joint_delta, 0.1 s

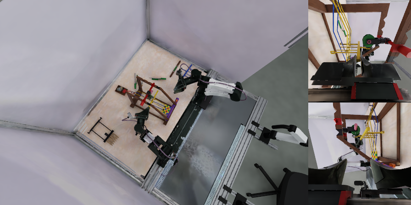R joints 8 35 20 2 -40 78, 209 -138 231, 64 75 -15, -7 -15 -99, 79. L joints -10 97 30 65 55 -87, 317 91 179, 44 -90 -2, -2 -3 100, 12. Camera 128 300 1298, 15 -24 -96, -84 -54 1

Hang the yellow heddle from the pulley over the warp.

R500500500500500500501 L502505507489501496488
